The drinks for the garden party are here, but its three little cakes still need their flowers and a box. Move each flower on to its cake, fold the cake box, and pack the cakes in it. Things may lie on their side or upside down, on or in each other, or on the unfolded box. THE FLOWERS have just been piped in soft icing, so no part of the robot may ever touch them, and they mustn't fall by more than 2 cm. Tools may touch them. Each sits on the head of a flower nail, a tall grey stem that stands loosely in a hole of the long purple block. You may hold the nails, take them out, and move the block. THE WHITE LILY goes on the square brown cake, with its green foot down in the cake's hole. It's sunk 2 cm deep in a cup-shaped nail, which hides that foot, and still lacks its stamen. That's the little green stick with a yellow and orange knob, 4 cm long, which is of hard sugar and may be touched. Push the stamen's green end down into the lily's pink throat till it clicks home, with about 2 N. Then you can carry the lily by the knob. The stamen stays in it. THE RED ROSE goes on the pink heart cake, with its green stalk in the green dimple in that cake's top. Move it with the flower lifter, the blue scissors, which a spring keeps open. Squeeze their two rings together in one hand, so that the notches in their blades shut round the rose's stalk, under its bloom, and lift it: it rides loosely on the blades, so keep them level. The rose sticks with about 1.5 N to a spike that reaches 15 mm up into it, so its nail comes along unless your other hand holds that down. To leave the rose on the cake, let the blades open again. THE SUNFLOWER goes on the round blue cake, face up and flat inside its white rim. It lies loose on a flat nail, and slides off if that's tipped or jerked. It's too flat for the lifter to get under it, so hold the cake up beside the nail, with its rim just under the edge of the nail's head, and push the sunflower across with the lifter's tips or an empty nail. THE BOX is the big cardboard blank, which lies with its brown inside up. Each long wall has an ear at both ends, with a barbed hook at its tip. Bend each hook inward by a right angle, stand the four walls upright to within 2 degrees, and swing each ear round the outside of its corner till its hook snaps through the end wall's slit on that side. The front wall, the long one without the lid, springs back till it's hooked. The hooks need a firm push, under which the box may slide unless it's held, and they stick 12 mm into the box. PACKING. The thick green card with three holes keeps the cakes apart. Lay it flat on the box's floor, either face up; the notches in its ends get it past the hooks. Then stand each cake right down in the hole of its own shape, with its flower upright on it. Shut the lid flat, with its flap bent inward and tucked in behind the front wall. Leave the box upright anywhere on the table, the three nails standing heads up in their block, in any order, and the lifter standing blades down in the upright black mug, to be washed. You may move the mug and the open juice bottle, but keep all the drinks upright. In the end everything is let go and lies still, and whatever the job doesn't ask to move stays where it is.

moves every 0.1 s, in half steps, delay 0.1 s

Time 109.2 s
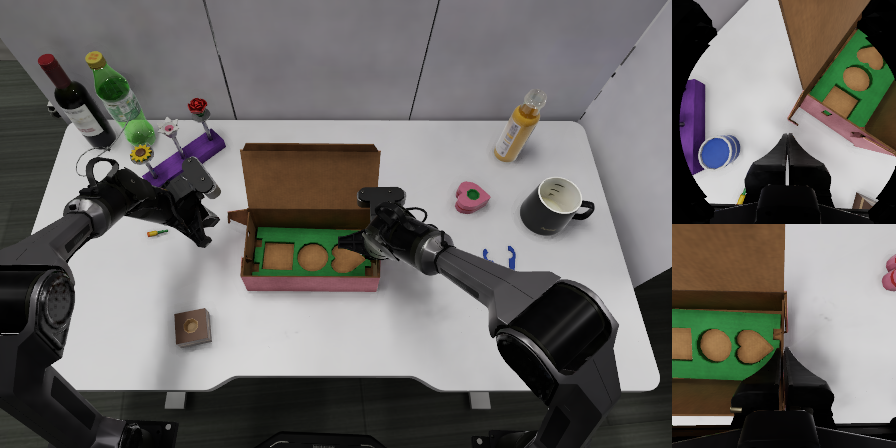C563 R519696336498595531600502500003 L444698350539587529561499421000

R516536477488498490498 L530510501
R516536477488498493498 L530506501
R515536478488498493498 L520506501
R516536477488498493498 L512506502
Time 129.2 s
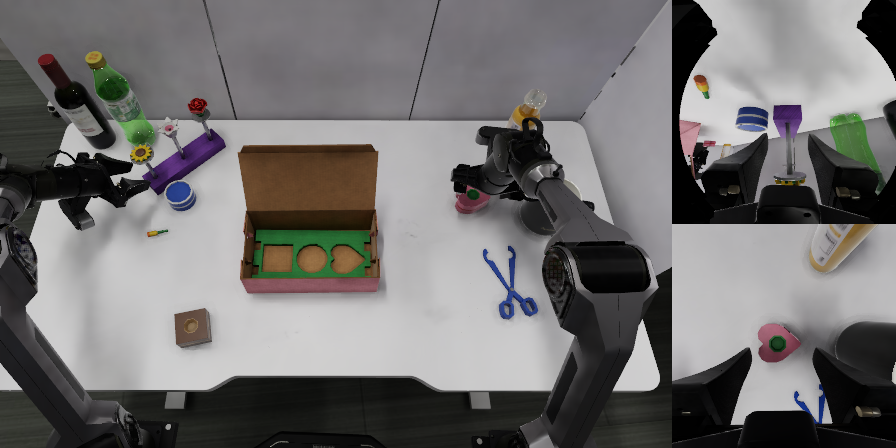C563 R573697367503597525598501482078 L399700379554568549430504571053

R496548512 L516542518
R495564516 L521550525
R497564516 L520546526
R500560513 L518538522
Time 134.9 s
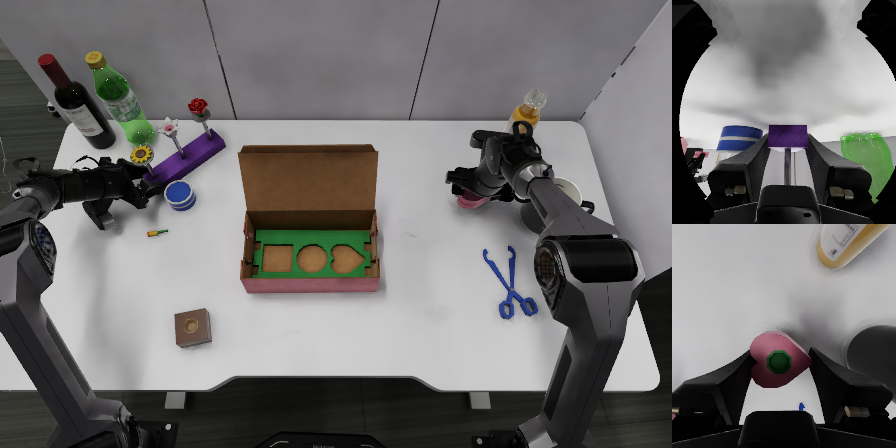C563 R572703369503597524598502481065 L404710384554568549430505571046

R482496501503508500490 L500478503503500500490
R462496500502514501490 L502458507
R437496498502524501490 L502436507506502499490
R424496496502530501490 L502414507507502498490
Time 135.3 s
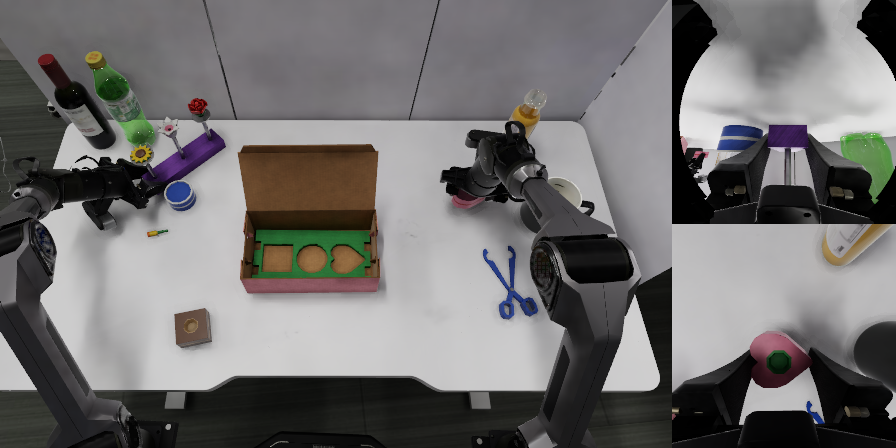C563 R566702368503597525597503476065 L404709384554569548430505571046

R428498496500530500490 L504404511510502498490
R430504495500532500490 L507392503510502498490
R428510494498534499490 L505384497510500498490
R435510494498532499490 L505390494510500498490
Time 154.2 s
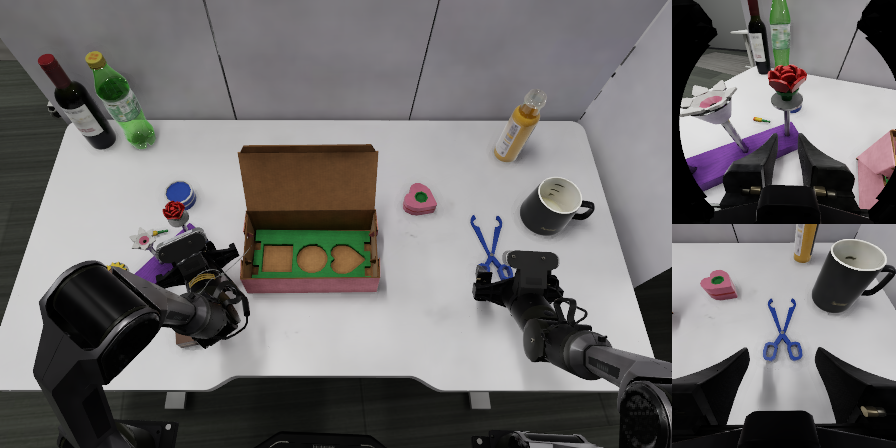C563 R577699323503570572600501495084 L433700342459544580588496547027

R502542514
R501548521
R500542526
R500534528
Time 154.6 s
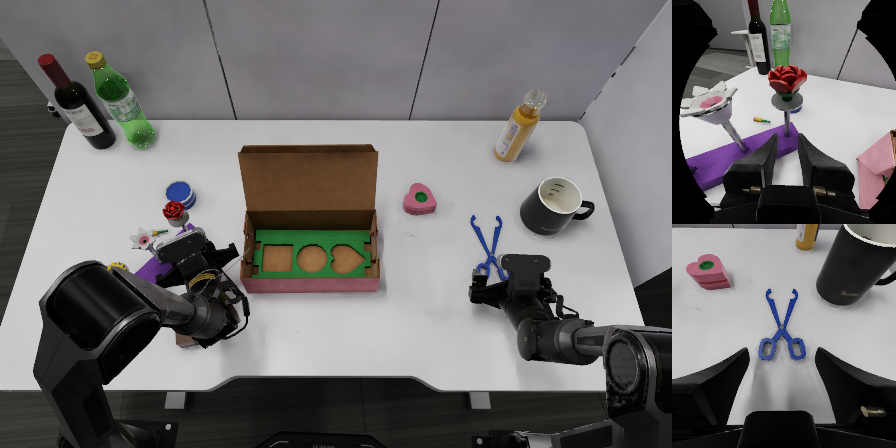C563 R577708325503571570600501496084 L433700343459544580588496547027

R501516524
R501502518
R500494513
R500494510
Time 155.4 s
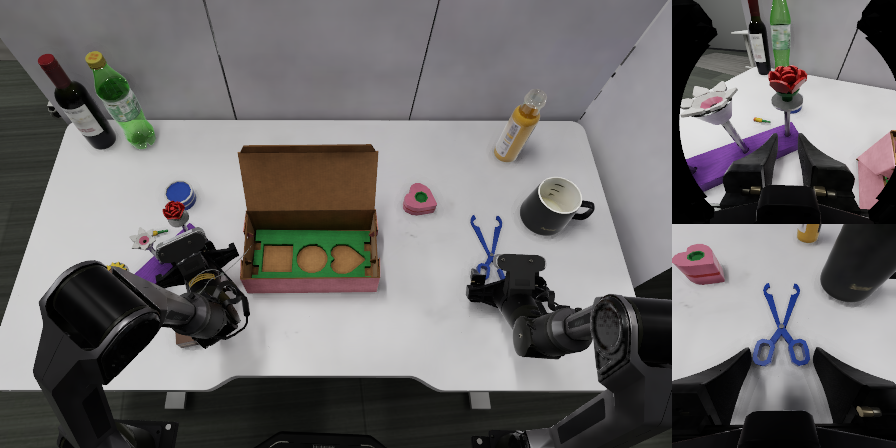C563 R578710327502570571600501496075 L433700343459544580588496547027

R498494509502500501488
R498494509502500501488
R498494509502500501490
R501496508502500501494
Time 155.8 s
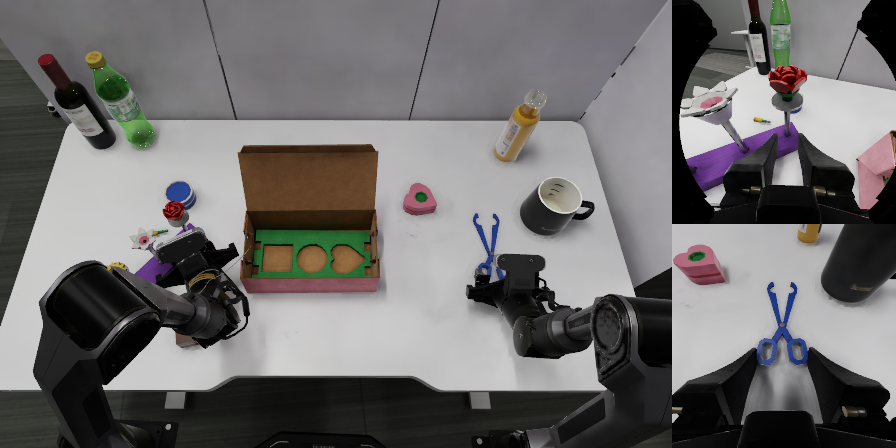C563 R578710327502570571600501496059 L433700343459544580588496547027

R501496508
R501496506
R499498504
R497480503
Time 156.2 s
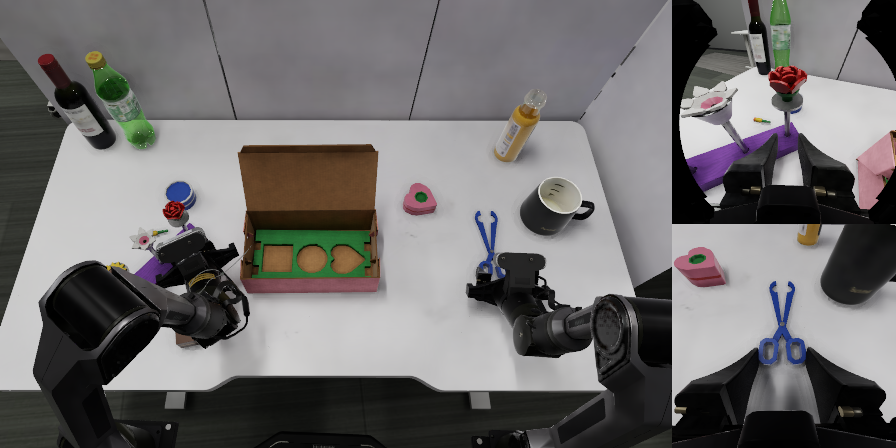C563 R578710327502570571600501496058 L433700343459544580588496547027

R497462503
R499450502
R499444502
R499462502
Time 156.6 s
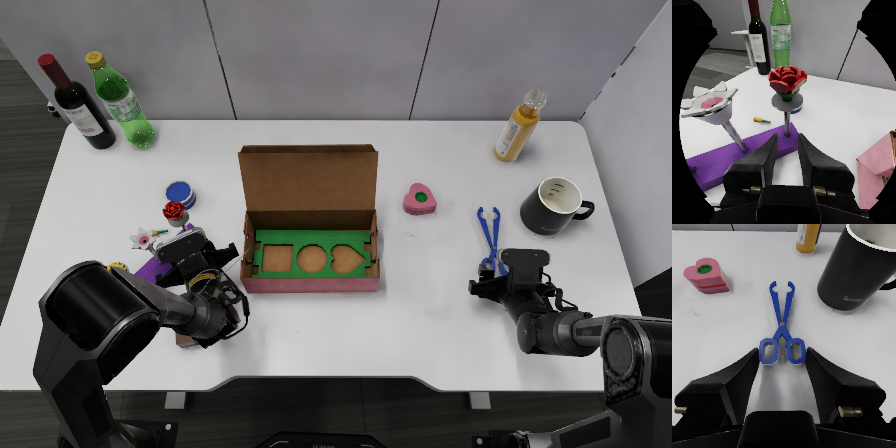C563 R578704327502570571600501496058 L433700343459544580588496547027

R499478502
R499490502
R497492503
R499492504
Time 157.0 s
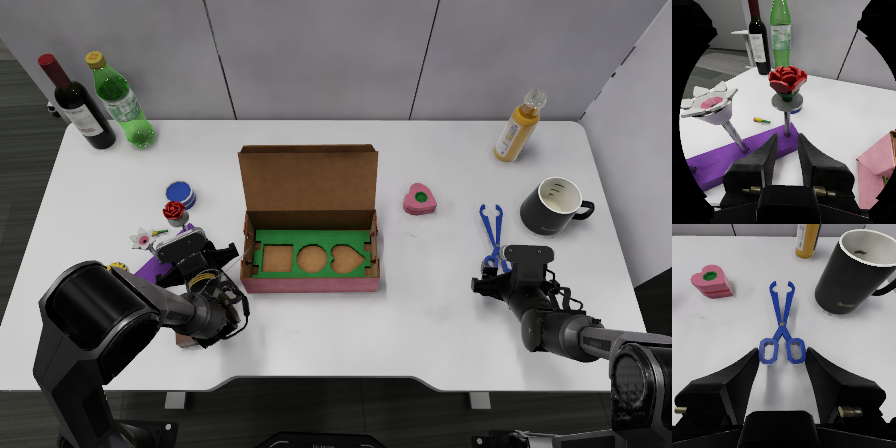C563 R578702327502571571600501496058 L433700343459544580588496547027

R499492504
R499492504
R499492504
R499492504
R499492504
R499492504
R499492504
R499492504
R497494503
R499498502
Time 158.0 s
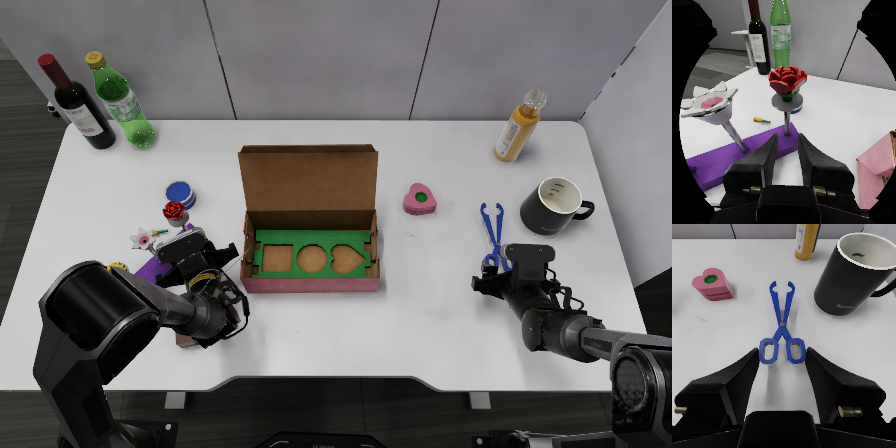C563 R578701327502570571600501496058 L433700343459544580588496547027

hold
hold
R484488495503492497500
R469476491504486495500
R441458481506474489500
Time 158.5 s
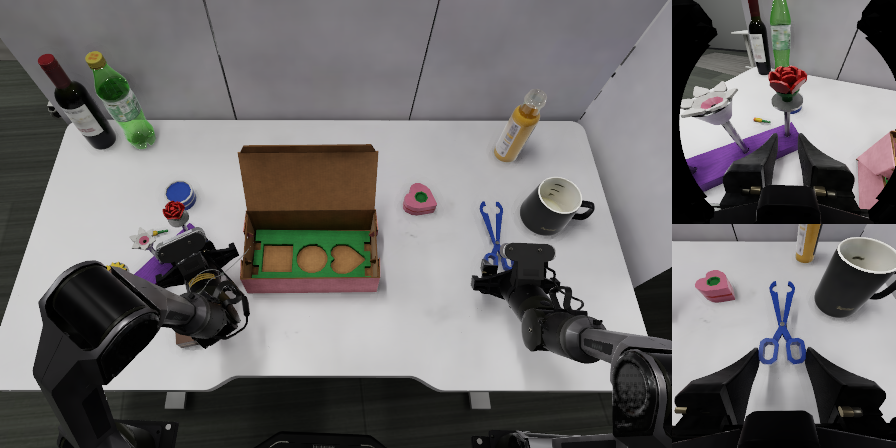C563 R576699328500568573600501498058 L433700343459544580588496547027

R421448470506464487500
R421450465504462485500
R429456466504466488500
R443466469503472490500
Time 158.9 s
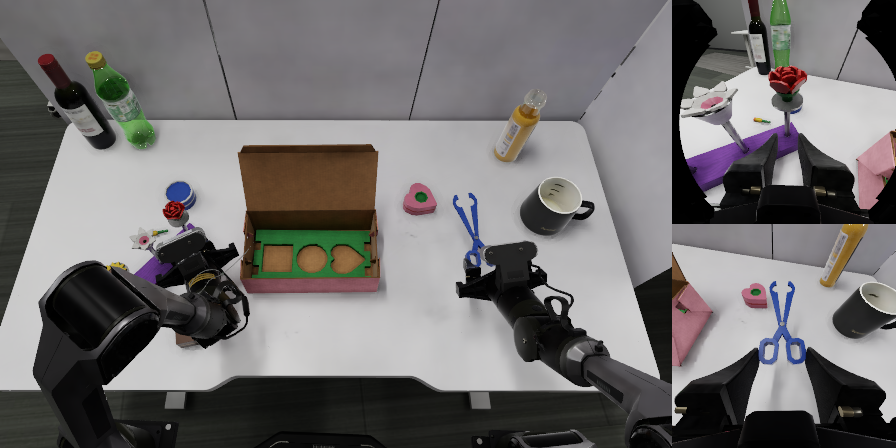C563 R564689325490565576598494518058 L433700343459544580588496547027

R452472474503476493500
R444466473505472494500
R433458472506466492500
R439460474505468494500
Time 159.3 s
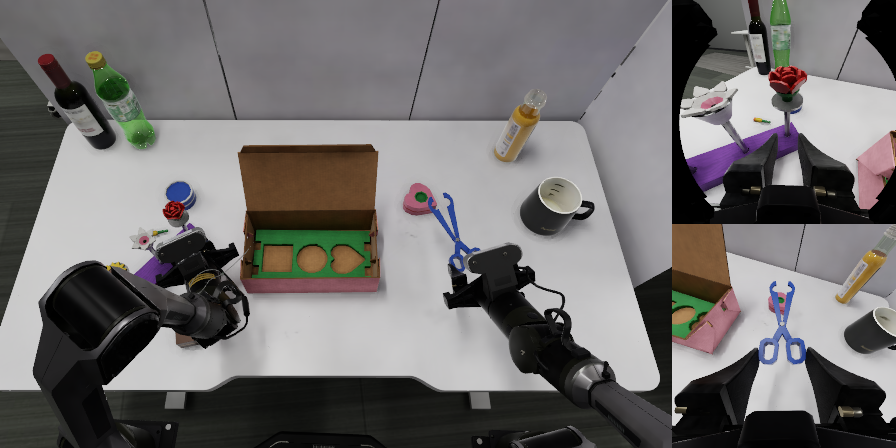C563 R555683321480563575594490533058 L433700343459544580588496547027

R451464481505474494500
R448460481505474497500
R439454480508470496500
R443458482507472498500
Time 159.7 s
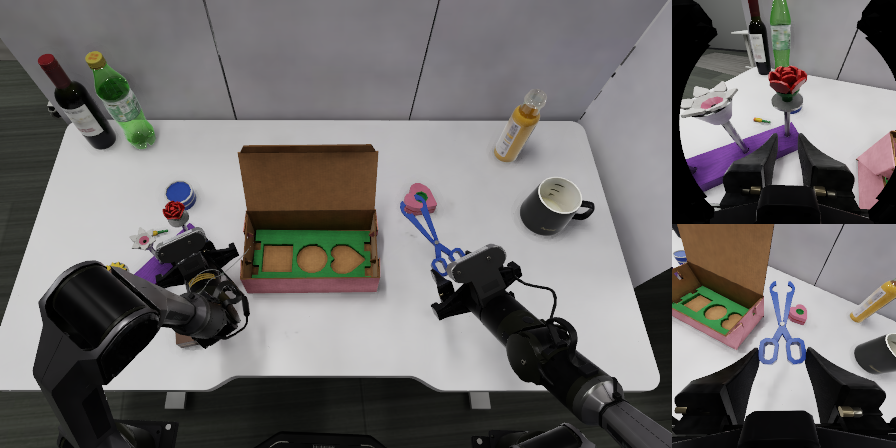C563 R546676318469560574587487547058 L433700343459544580588496547027

R453466485505478497500
R444476496499474494500
R429482502495470493500
R424492511492468491500
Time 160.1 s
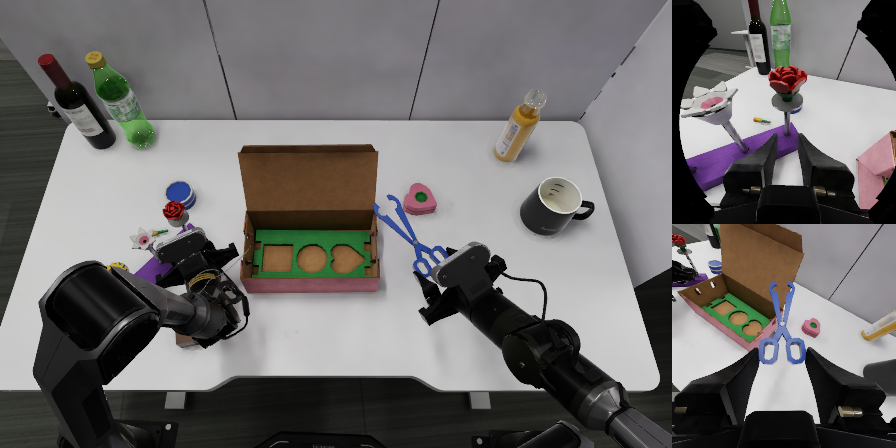C563 R537671317460560570580485559058 L433700343459544580588496547027

R429506515488472490500
R431516519485472490500
R430518521483474492500
R423520523483470492500
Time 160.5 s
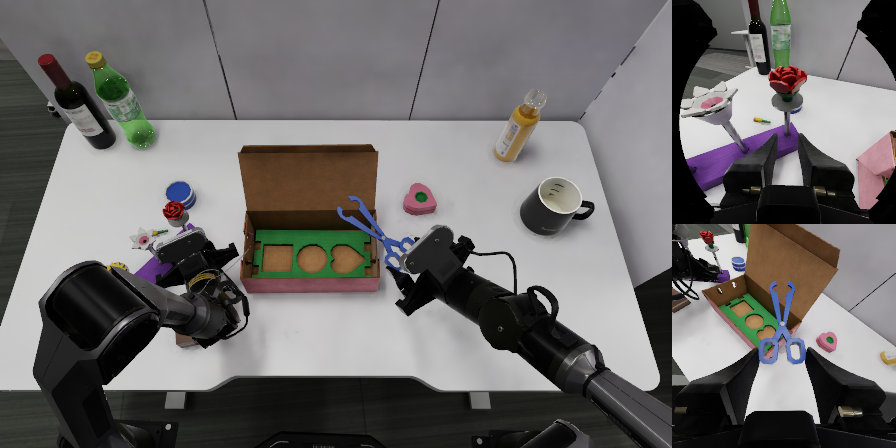C563 R526671320453566559569486571058 L433700343459544580588496547027

R416520525483470492500
R433518520488474493500
R446516513489480494500
R454514509491482495500
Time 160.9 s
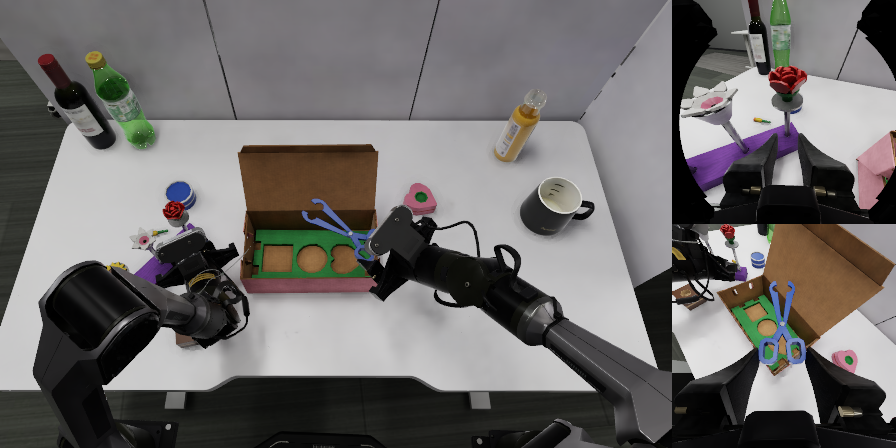C563 R515672325448571547559490580058 L433700343459544580588496547027

R439516515490478497500
R426518522490472497500
R438516517491478498500
R444514512493480499500
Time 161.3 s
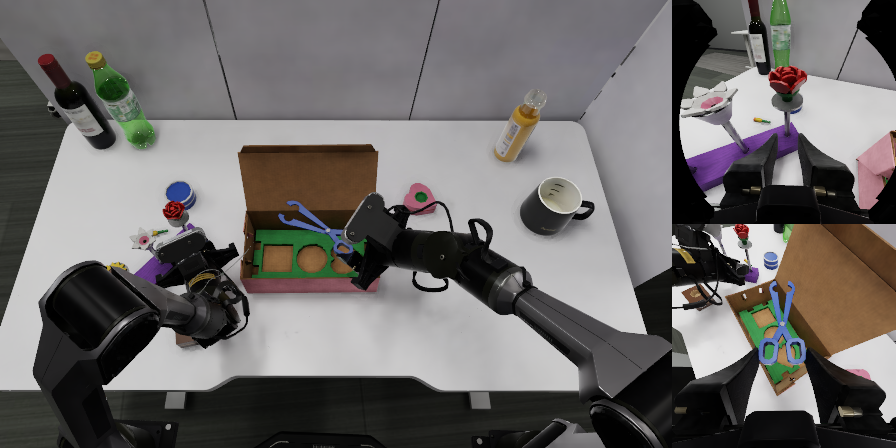C563 R505674329444574538549493587058 L433700343459544580588496547027

R448514510492480501500
R438514514493476502500
R431516516492474504500
R424516518495472506500
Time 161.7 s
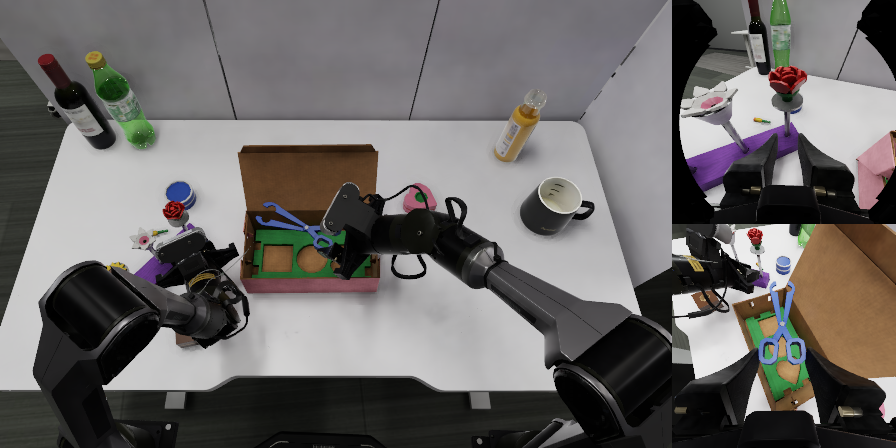C563 R497675333440574529540496592058 L433700343459544580588496547027

R421516519495470506500
R428514516497472507500
R436514513498474506500
R441514509498480506500
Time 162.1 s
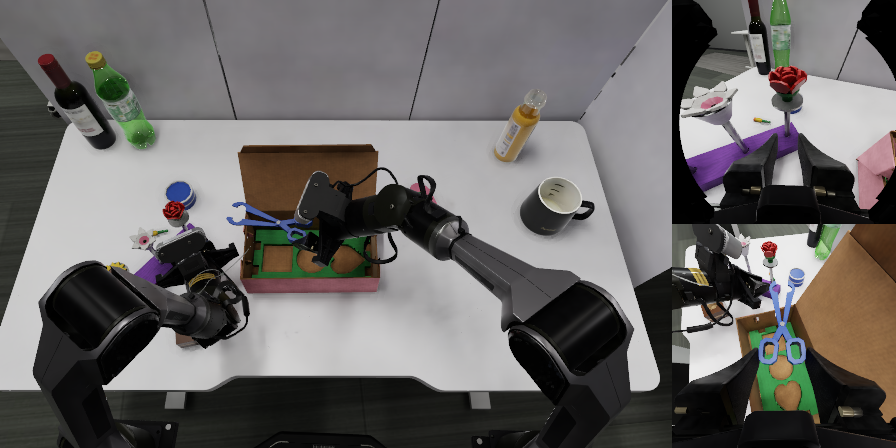C563 R486677338434572520527498596058 L433700343459544580588496547027

R447514506496484505500
R452514502497488503500
R459514500497490503500
R468512498497492503500
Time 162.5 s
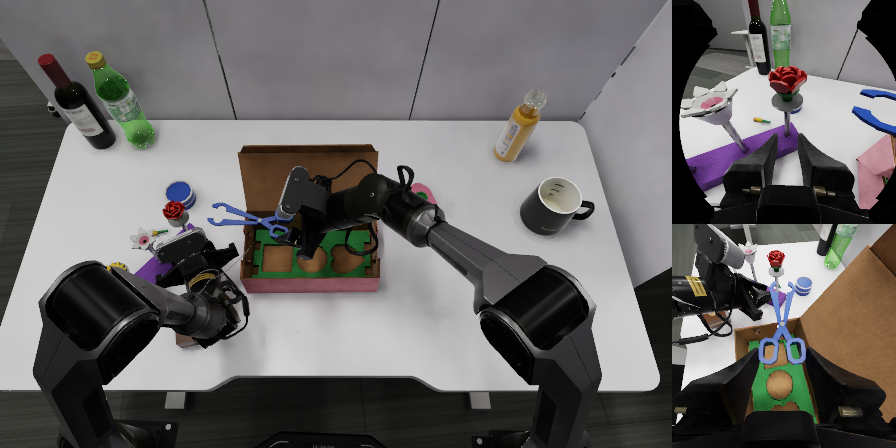C563 R478679340431571516521498598058 L433700343459544580588496547027

R474512497497494500500
R478510495
R478510495
R480512497
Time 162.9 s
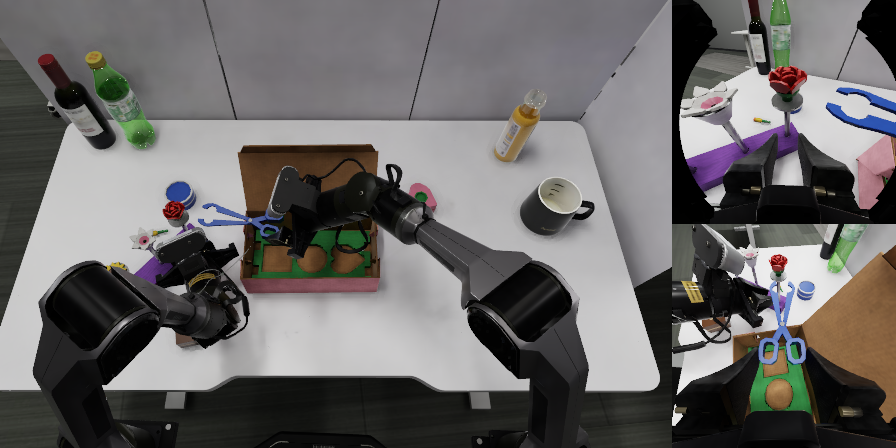C563 R475680340430570515520499598058 L433700343459544580588496547027

R481514498
R485514496
R491512495
R494510495
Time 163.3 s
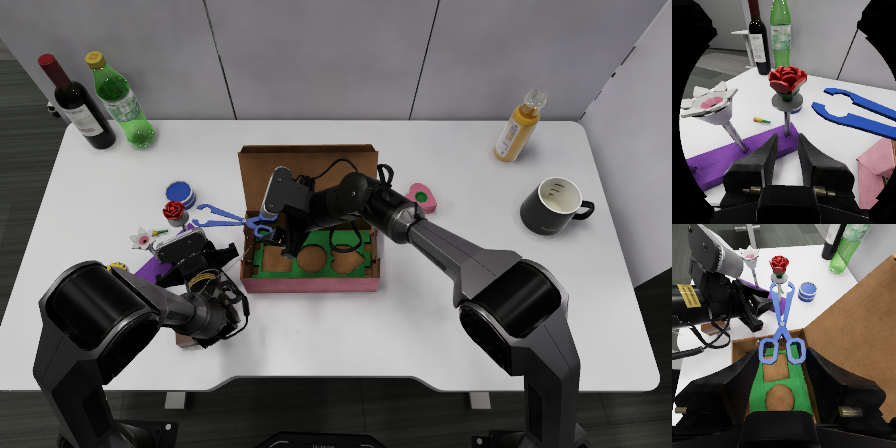C563 R472681340430570514519499598058 L433700343459544580588496547027

R497508495
R497508495
R497508495
R497508495
R498508496
R499508494
R499508494
R498508496
R498508496
R499508494
R499508494
R498508496
R499508494
R499508494
R499508494
R499508494
R499508494
R498508496
R498506496
R498504496
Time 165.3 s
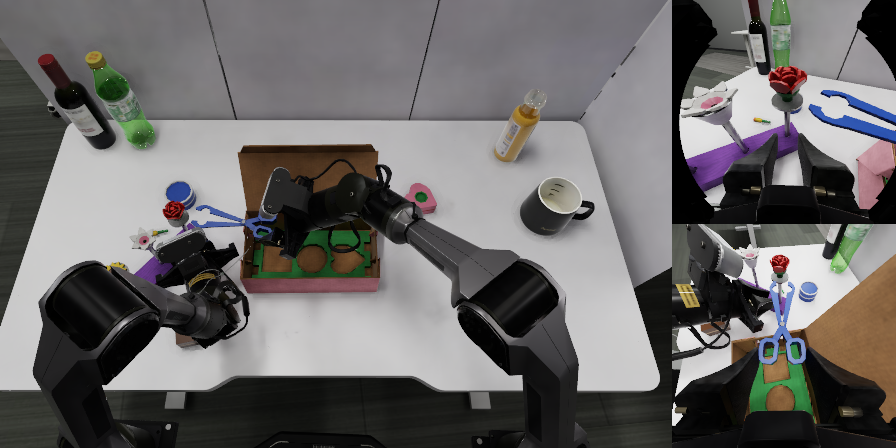C563 R472682340430571514519500598058 L433700343459544580588496547027

hold
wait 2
R494504498499498502500 L494506508
R487506497497498503500 L489510517
R488506498 L487514523
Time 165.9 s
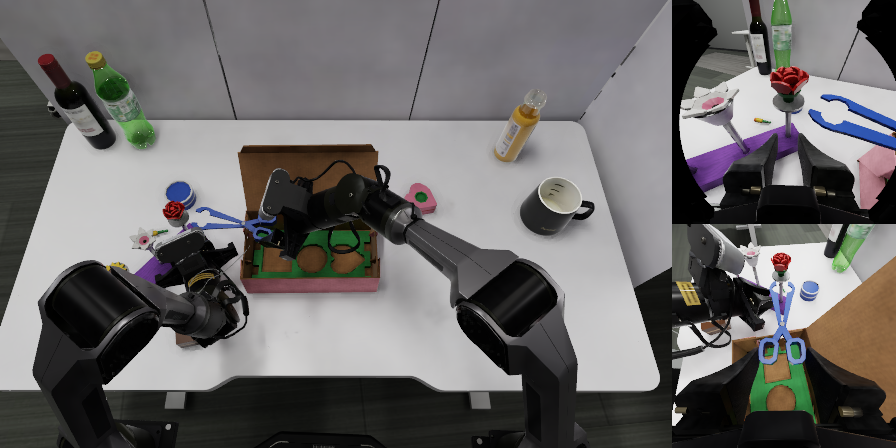C563 R472683340431571513518500598058 L431699343459544580588495548027

R491500498 L491516524
R493496499 L497516523
R494494501 L501514521
R496494499 L502514520
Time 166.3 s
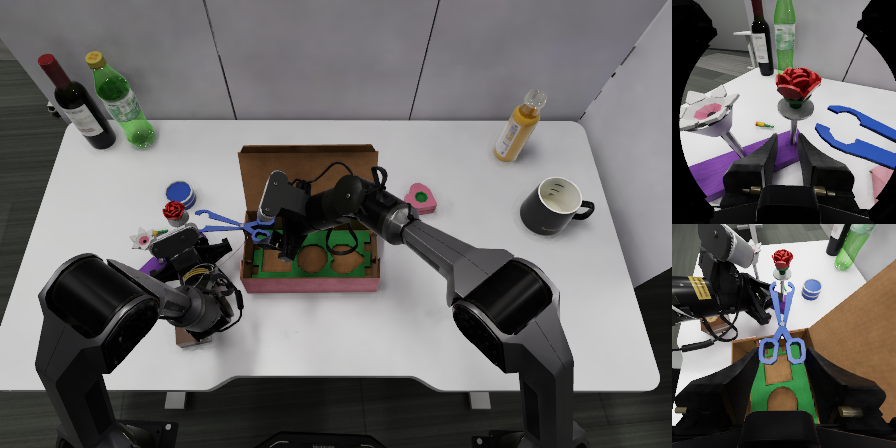C563 R471683340430571512518501598058 L429701346458543580588496548027

R496496499 L504516521
R496496499 L502516520
R496496499 L503516518
R496496499 L504514514
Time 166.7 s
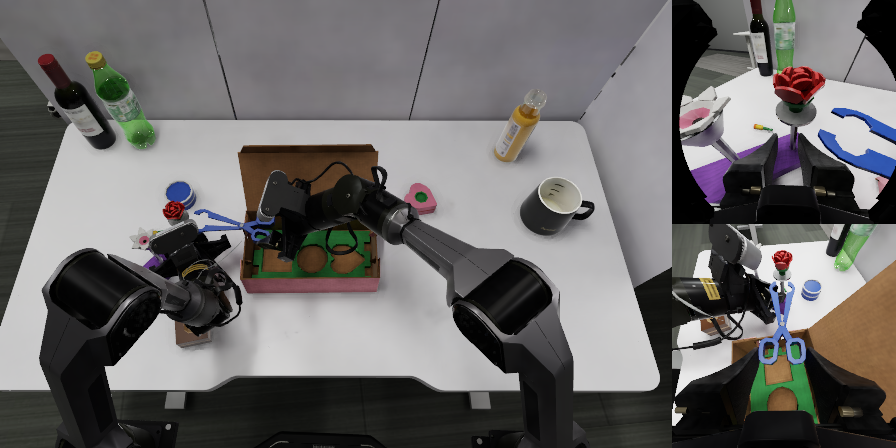C563 R471683340430571512518501598058 L428702348458543580588496548027

R496496499 L508510509
R497496500 L509510508498502499495
R497496500 L508510506497502500495
L508510506497502500490
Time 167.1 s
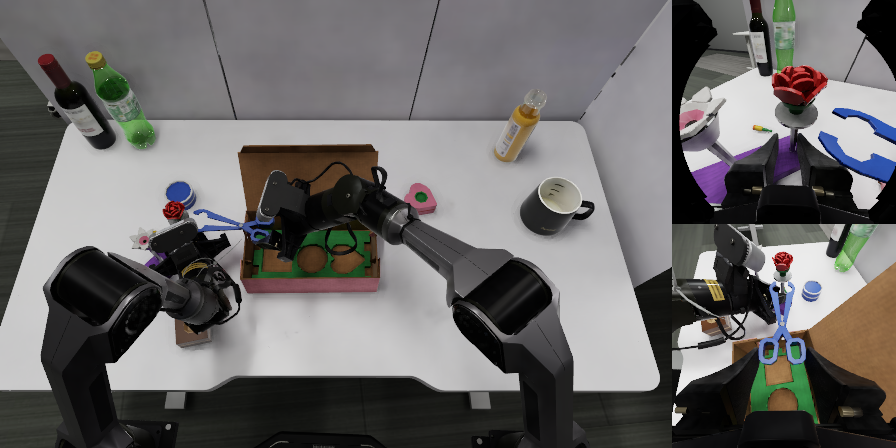C563 R471683340430570512518501598058 L428702349458543580588496548023

L508508506498502499490
L507510503497502500490
L506510502497502500492
L503510503497502500494
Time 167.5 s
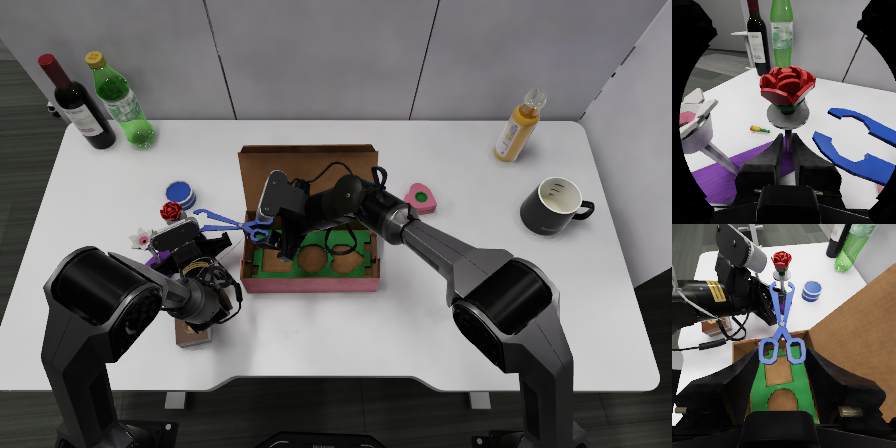C563 R471683340430570512518501598058 L428702349459543581588495547009

L503510503497502500495
L502510501497500500495
L502510501497500500495
L502510501497500500505
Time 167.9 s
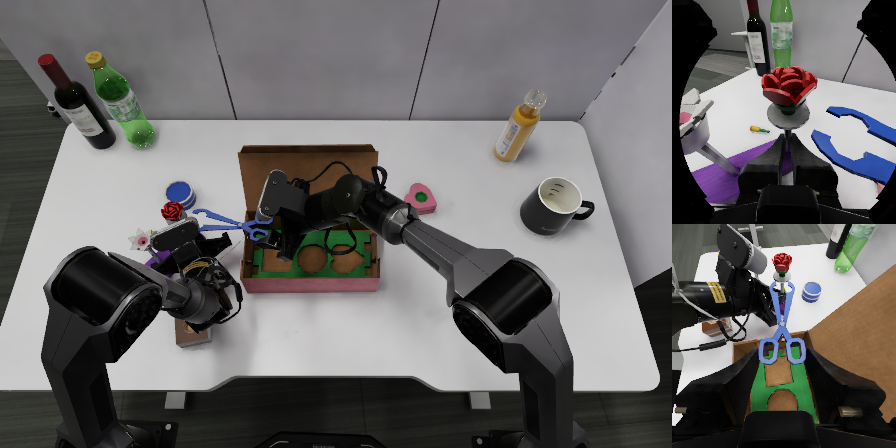C563 R471683340430570512518501598058 L428702349459543581588495547008

L502510501
L502510501
L504510501
L502510501
L502510501
L503510500
L503510500
L503510500
L502508501
L503508500
R492500501 L501502498
R486500502 L498496496500500500500
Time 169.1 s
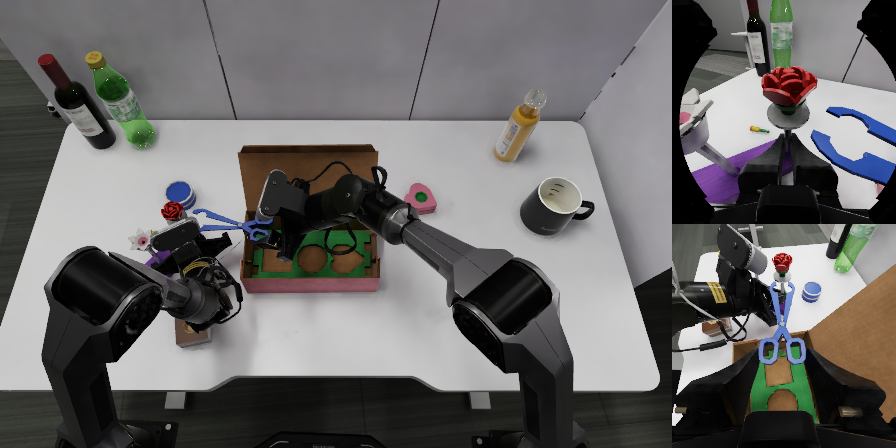C563 R470683340429570512518501598058 L428702349459543581588496547008

R475500503 L498498496
R470500502501500498500 L498498496
R468500505 L498498496
R468502505 L498498496
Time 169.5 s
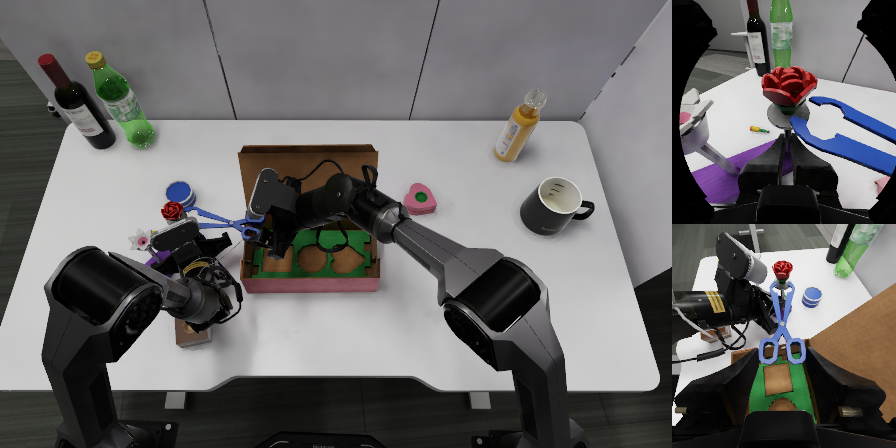C563 R465682341429569512517500598058 L428702349459543581588496547008

R469502506 L498498496
R469502503 L500498497
R482502503 L500498497
R493502502 L500498497
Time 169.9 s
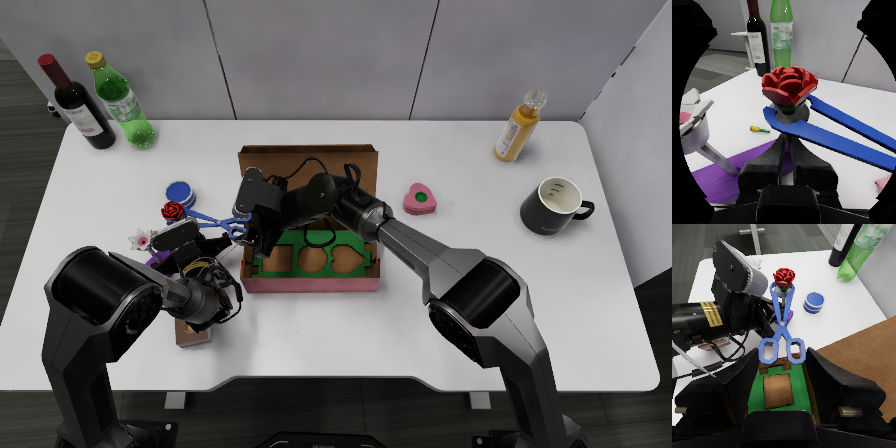C563 R460682341429570512517500599058 L428702349459543581588495547008

L500498497
L500498497
R503502500501502498494 L498498496
R503502500501502498494 L498498496
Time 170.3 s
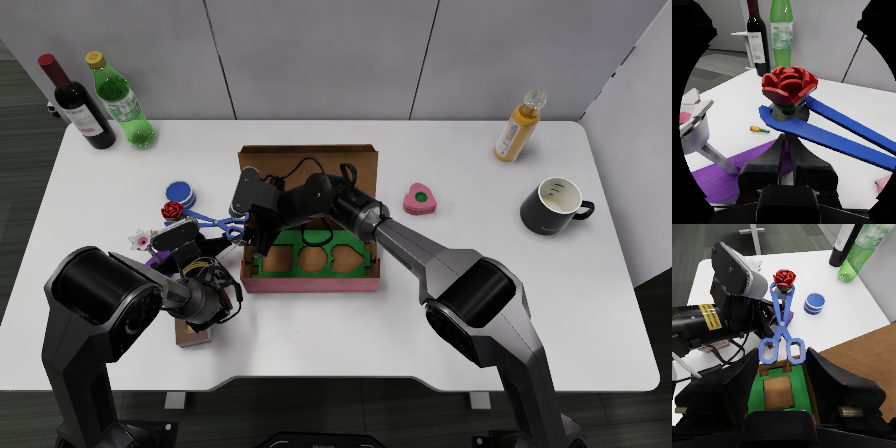C563 R460682341429570512517501599056 L428702349459543581588495547008

R503502500501500498488
R503502503501502498488
R503502503501502498488
R502502501501500498488
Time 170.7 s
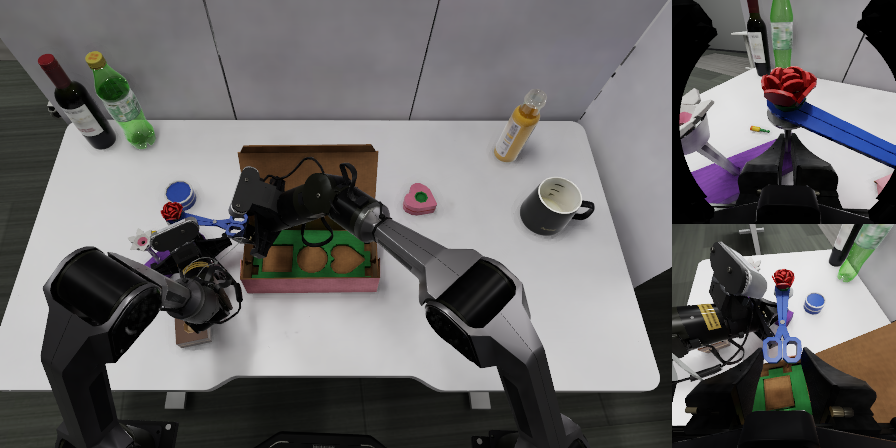C563 R460682341429570512517501598047 L428702349459543581588495547008

R502502501501500498494
R503502500501500498494
R503502500501500498494
R502502501501500498504
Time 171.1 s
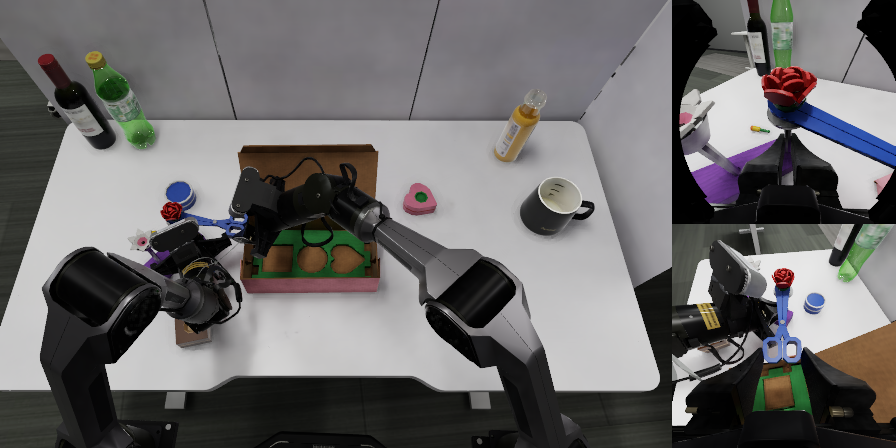C563 R460683341430570512517501599047 L428702349459543581588495547008

hold
hold
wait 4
R500494500
R500486500
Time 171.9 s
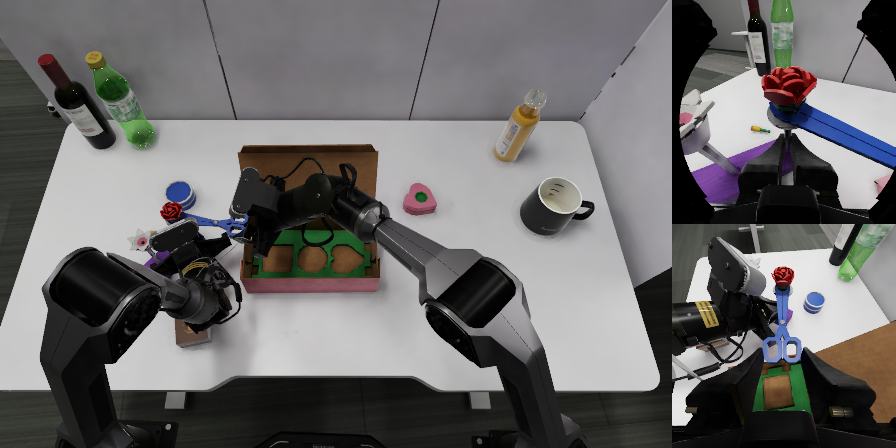C563 R460683341430570512517500599047 L428702349459543581588495547008

R501478498
R501472498
R501468498
R501464498
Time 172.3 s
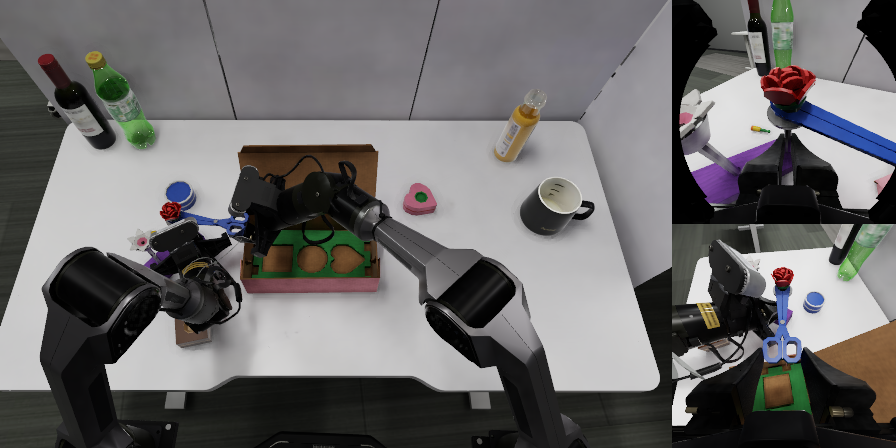C563 R460681341431571512517501599047 L428702349459543581588495547008

R501462498
R501468498
R501464498
R500460500
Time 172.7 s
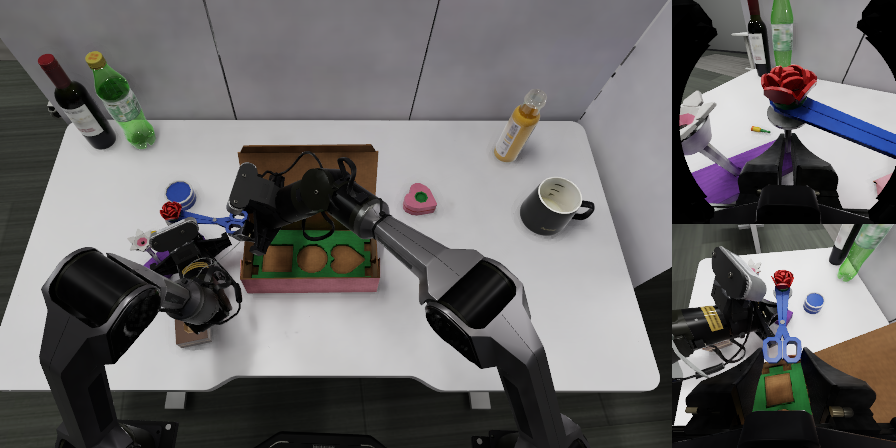C563 R460680341431572511517501598047 L428701349459542581588495547008

R500456500
R500458500
R500466500
R501478498
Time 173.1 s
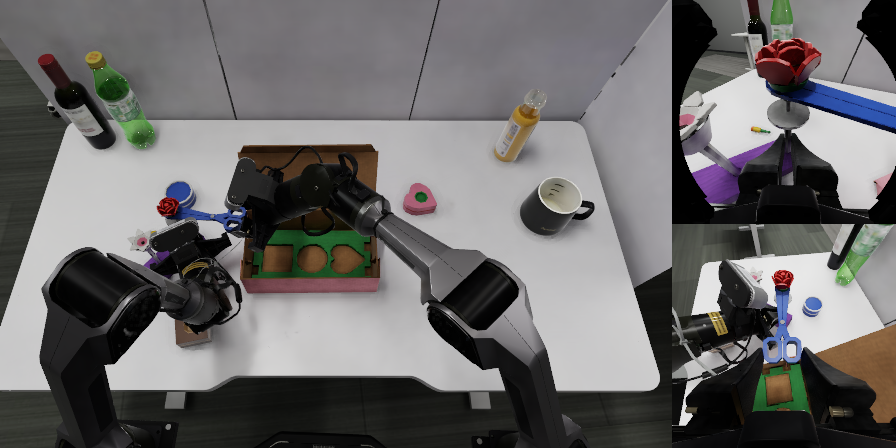C563 R460676341431571511517501599047 L428701349459542581588496547008

R501484498
R501484498
R501484498
R500486500
R500488500
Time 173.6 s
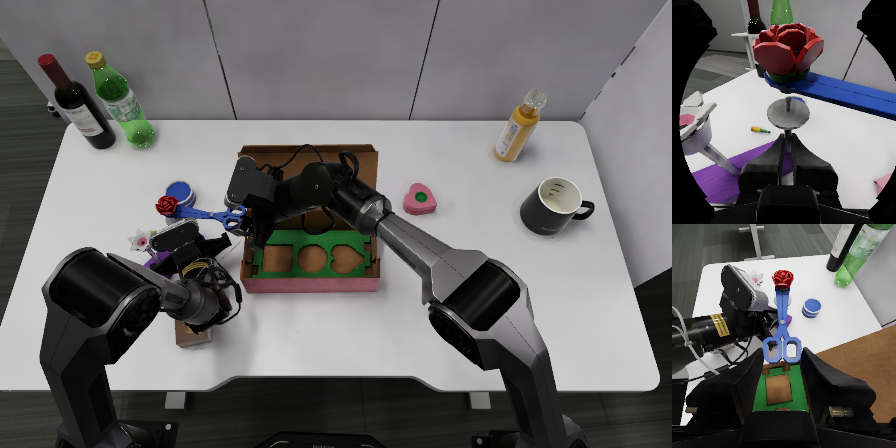C563 R460675341430571512517500599047 L428701349459542581588496547008

R500494500
R500496500
R500496500
R500496500
R500494500
R500496500
R500496500
R500496500
R500496500
R500496500
R500496500
R500496500
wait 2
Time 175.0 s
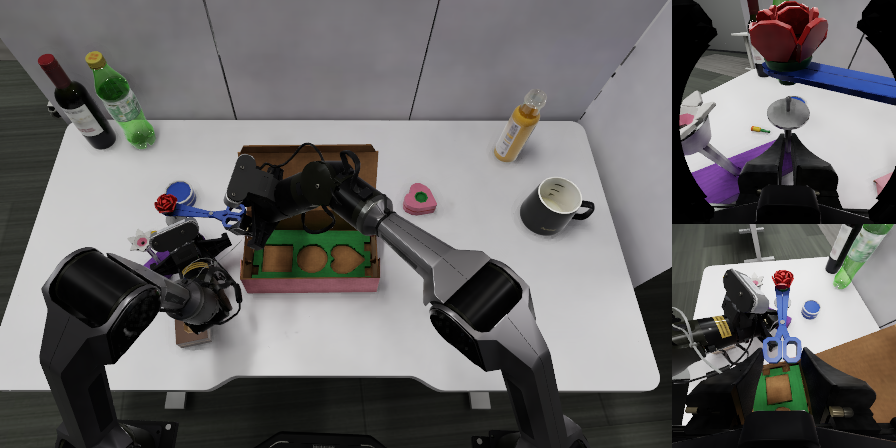C563 R460674341430570512517500599047 L428702349459543581588496547008

hold
hold
L500500500500500500514
L500500500500500500511
L502500501502500501506
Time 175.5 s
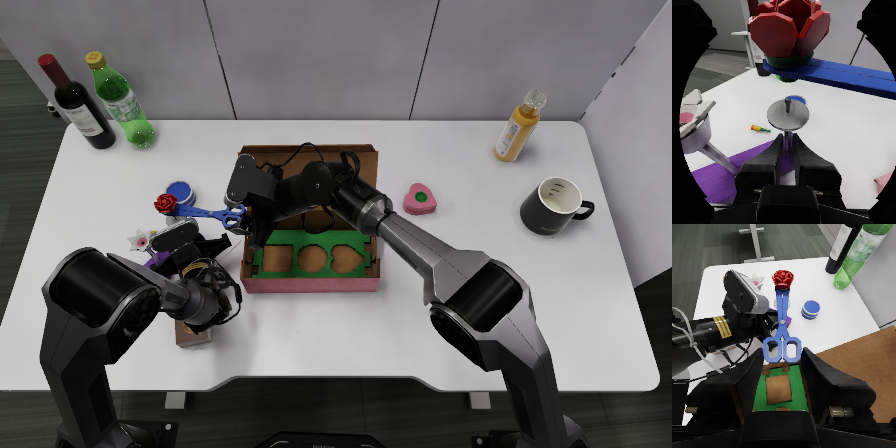C563 R460674341430570512517500599047 L428702348459544580588496547019

L501494506
L501494506
L501492506
L505488497
L507484488
R514500498 L516476474
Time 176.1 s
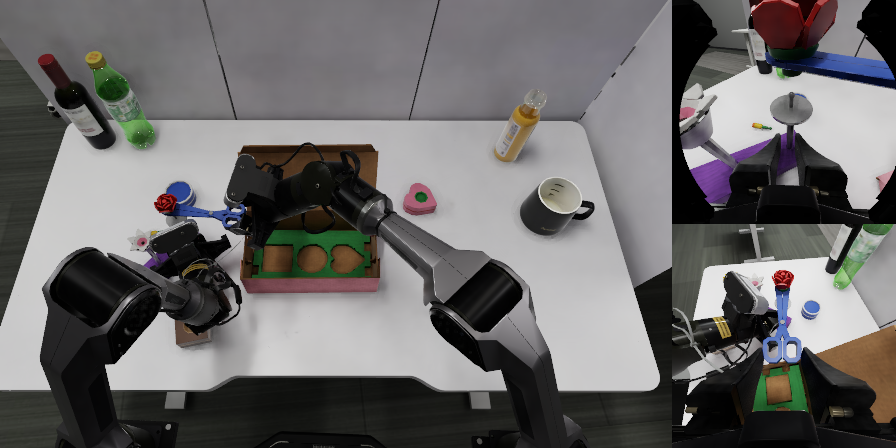C563 R460674341430570512517500599047 L428703347459545579588496548019

R525500497 L522466466
R548500495 L521462471507502501500
R562498493499504502500 L517464475506500502500
R577494493500512503500 L517464475
